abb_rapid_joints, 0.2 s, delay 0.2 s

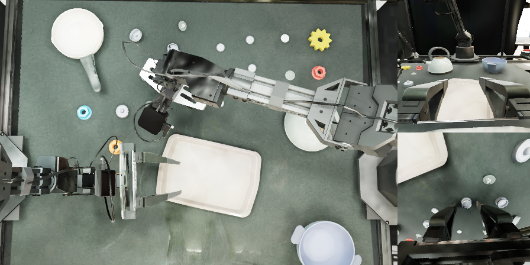R joints -20 46 -30 -1 74 -80, 195 36 15, 0 0 -100, 50 87 0, 47. L joints -2 27 59 -1 -90 1, 1 42 96, 1 -100 8, -100 -1 0, 51. Camera 7 17 856, 11 -3 -99, 0 -100 3
T_ROB_R: MoveAbsJ [-20.1,46.0,-30.4,-1.1,73.7,-80.4], vmax, fine, tool0;
T_ROB_R: g_MoveTo 46.9;
T_ROB_L: MoveAbsJ [-1.8,27.3,59.3,-1.1,-89.6,0.9], vmax, fine, tool0;
T_ROB_L: g_MoveTo 51.0;

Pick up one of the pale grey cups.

T_ROB_R: MoveAbsJ [-20.1,46.5,-31.1,-1.2,74.4,-80.2], vmax, fine, tool0;
T_ROB_R: g_MoveTo 4.5;
